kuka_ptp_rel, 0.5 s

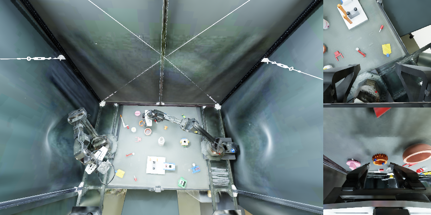R joints -26 54 -42 21 54 136, 228 156 44, -10 49 -86, -98 -19 1, 63. L joints -59 -36 16 11 94 -27, -147 332 334, -14 -29 -95, -86 51 -3, 64. Camera -196 16 1252, 43 -2 -90, 1 -100 3

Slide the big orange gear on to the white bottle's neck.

R: PTP_REL {A1 0.38, A2 2.88, A3 -3.23, A4 -0.29, A5 0.18, A6 0.59}
R: GRIP(63.6)
